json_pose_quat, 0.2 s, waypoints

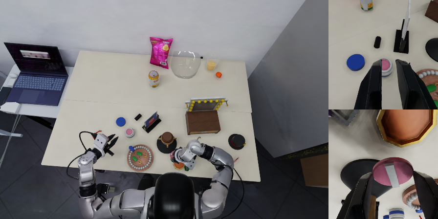R 210 -15 54, 14 24 -96, -86 51 0, 46. L 257 283 173, 77 -48 -42, -52 -85 0, 16. Camera 56 42 1001, 40 2 -92, 7 -100 1
{"right": {"position": [0.210, -0.015, 0.054], "rotation": [0.121, -0.490, 0.861, 0.070], "gripper": 0.046}, "left": {"position": [0.257, 0.283, 0.173], "rotation": [0.147, 0.811, -0.228, 0.518], "gripper": 0.016}}

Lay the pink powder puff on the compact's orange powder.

{"right": {"position": [0.197, -0.006, 0.054], "rotation": [0.118, -0.512, 0.848, 0.072], "gripper": 0.001}, "left": {"position": [0.257, 0.283, 0.174], "rotation": [0.145, 0.813, -0.230, 0.515], "gripper": 0.017}}
